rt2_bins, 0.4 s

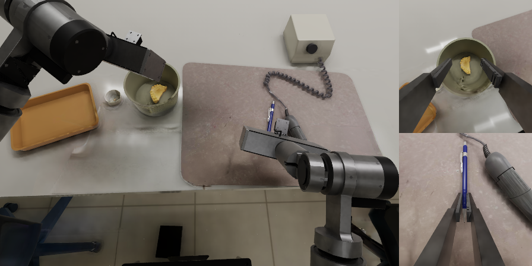R 495 -242 17, 52 -16 -84, -30 -95 0, 8. L 634 68 130, 46 -21 -87, -43 -90 -1, 49. Camera 269 -41 555, 41 -3 -91, -4 -100 1

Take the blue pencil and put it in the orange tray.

0 126 127 148 128 127 128 254 128 128 128 128 128 128 119
